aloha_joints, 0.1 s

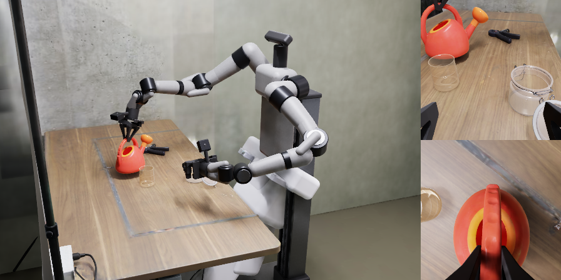R joints -48 16 -25 -73 -9 72 -57, 619 -173 169, 29 22 -93, 59 -80 -1, 16. L joints 6 63 -8 -111 45 -11 -65, 420 143 149, 16 -98 -14, -99 -16 1, 89. Camera 940 1687 839, -33 -88 -34, -93 36 0
[0.098, 1.103, -0.135, -1.946, 0.794, -0.200, -1.131, 0.99, -0.841, 0.287, -0.433, -1.271, -0.161, 1.262, -0.992, 0.18]

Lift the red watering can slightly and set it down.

[0.098, 1.103, -0.135, -1.946, 0.794, -0.200, -1.131, 1.00, -0.924, 0.336, -0.486, -1.358, -0.123, 1.328, -1.059, 0.01]
